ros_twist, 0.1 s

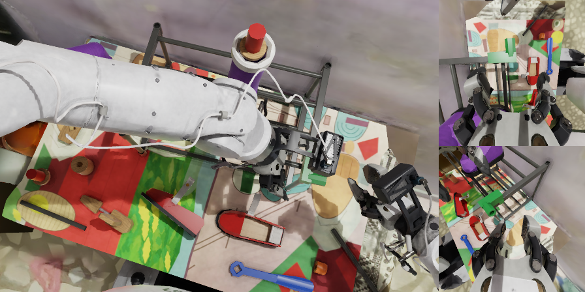R 396 -239 255, 53 68 -50, 79 -62 -1, 34. L 366 -105 263, -1 -57 -82, -100 -1 2, 95. Camera 221 -5 960, 21 7 -98, 30 -95 0

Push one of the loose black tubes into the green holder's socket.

right_twist: {linear: {x: -0.068, y: -0.078, z: -0.089}, angular: {x: -0.24, y: 0.16, z: -0.03}}
right_gripper: {position: 0.034}
left_twist: {linear: {x: 0.076, y: -0.039, z: 0.024}, angular: {x: 0.29, y: 0.14, z: 0.10}}
left_gripper: {position: 0.096}
